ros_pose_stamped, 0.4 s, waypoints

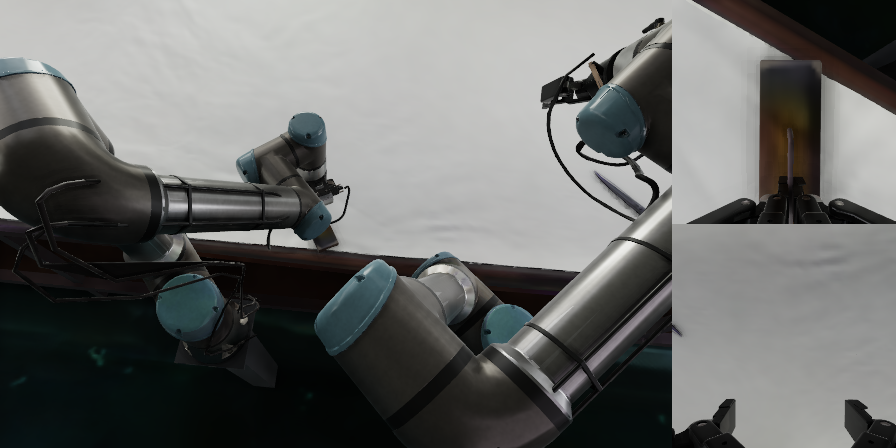R 378 -364 437, 50 -2 -87, 0 100 -2, 88. L 341 116 50, 0 0 -100, -48 88 0, 6. Camera -184 24 954, 47 2 -88, 9 -100 2
right_pose: {position: {x: 0.3775, y: -0.3639, z: 0.4373}, orientation: {x: -0.002, y: 0.966, z: -0.009, w: 0.258}}
right_gripper: {position: 0.0876}
left_pose: {position: {x: 0.3409, y: 0.1160, z: 0.0499}, orientation: {x: -0.249, y: 0.969, z: 0.001, w: 0.001}}
left_gripper: {position: 0.0057}

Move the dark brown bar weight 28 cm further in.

left_pose: {position: {x: 0.3409, y: 0.1160, z: 0.0739}, orientation: {x: -0.243, y: 0.970, z: 0.002, w: -0.001}}
left_gripper: {position: 0.0003}
